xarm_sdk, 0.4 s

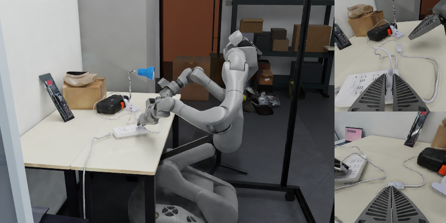R 503 -174 73, 73 37 -57, 46 -89 0, 0. L 506 37 56, 49 -68 -55, -86 -47 -18, 18. Camera 104 1840 803, 13 -93 -34, -99 -14 0
right.set_servo_cartesian([502.9, -173.6, 73.1, -179.8, -55.0, 26.9])
right.set_gripper_position(0)
left.set_servo_cartesian([506.0, 36.7, 56.2, -161.6, -54.4, -76.6])
left.set_gripper_position(130)

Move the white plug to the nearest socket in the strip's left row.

right.set_servo_cartesian([502.9, -173.4, 73.2, -179.8, -54.9, 27.0])
left.set_servo_cartesian([506.4, 37.4, 54.2, -163.0, -53.6, -75.3])
left.set_gripper_position(284)
